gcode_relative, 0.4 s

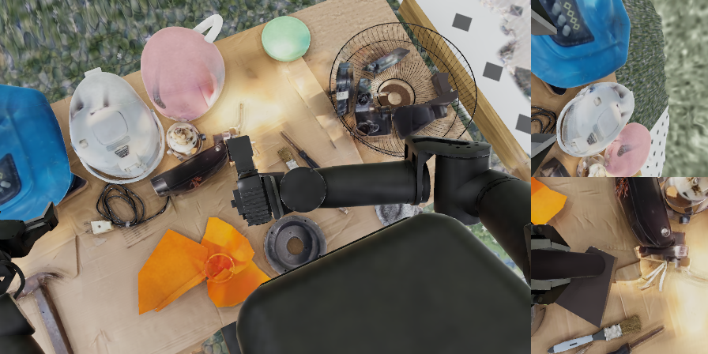R 316 9 85, 17 -2 -98, -14 -99 0, 33. L 469 441 208, 76 -29 -58, -37 -93 -2, 107. Camera 162 41 965, 21 -9 -97, -39 -92 0

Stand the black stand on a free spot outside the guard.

T1 G91 G1 X-0.4 Y-0.1 Z-11.8 A0.0 B0.0 C0.0 S0.0
